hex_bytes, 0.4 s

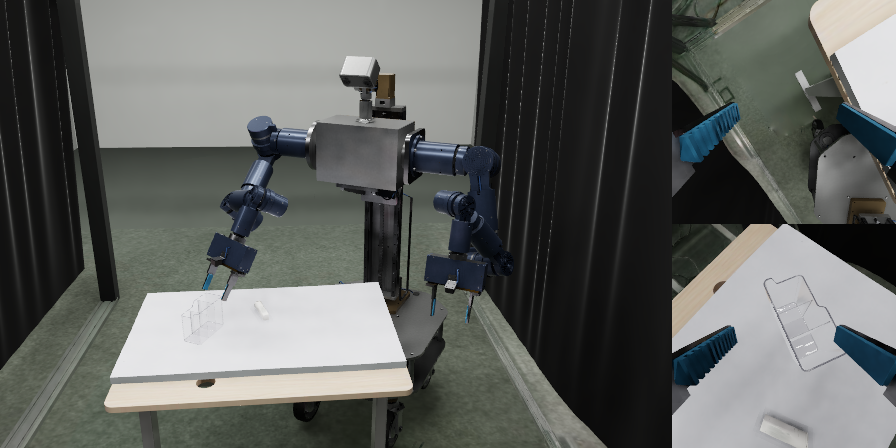R -354 782 1566, -38 85 -37, -70 0 72, 92. L 315 798 1453, -10 97 -21, -90 0 43, 91. Base. Camera 918, 0 34 94, 100 0 0

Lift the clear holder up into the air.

83793E8919757775620127FE7F57FE8047FC7EA01D800800804
